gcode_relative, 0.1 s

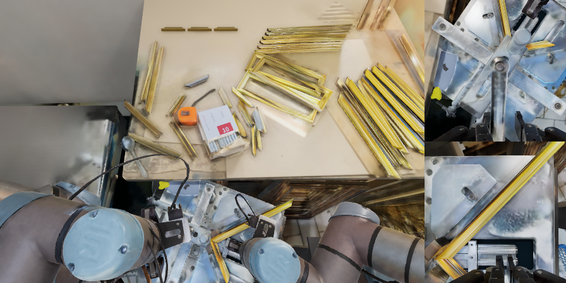R 42 -107 35, 0 1 -100, -37 -93 -1, 7. L 76 125 172, 0 0 -100, -98 -21 0, 34. Camera 79 0 757, 40 -1 -92, -1 -100 1

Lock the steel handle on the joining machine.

T1 G91 G1 X20.2 Y-18.8 Z14.0 A0.0 B0.0 C0.0 S48.9
T2 G91 G1 X-4.8 Y-12.0 Z0.1 A0.0 B0.0 C8.2 S34.0
